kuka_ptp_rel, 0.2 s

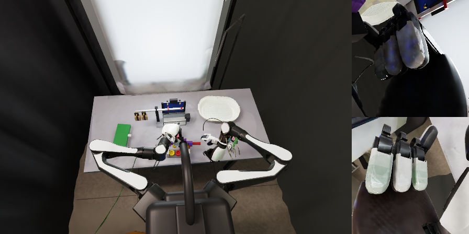R joints -15 -35 43 -146 91 -58, 248 -191 126, 43 8 -90, 89 -22 41, 36, tips 32 100 74, 37 42 79, 25 72 2, 41 69 -11, 56 66 -23. L joints 8 -64 13 77 74 -50, 286 -16 211, -3 -80 -60, 100 -6 3, 18, tips 29 -95 72, 31 -54 78, 11 -76 7, 25 -76 -5, 40 -76 -18. Camera -139 41 1219, 50 -3 -87, -5 -100 1

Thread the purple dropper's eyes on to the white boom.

R: PTP_REL {A1 -3.98, A2 -0.44, A3 7.72, A4 9.75, A5 -0.02, A6 4.31}
R: GRIP(42.7)
L: PTP_REL {A1 -0.43, A2 -3.22, A3 7.53, A4 0.82, A5 -4.68, A6 -0.49}
L: GRIP(0.0)
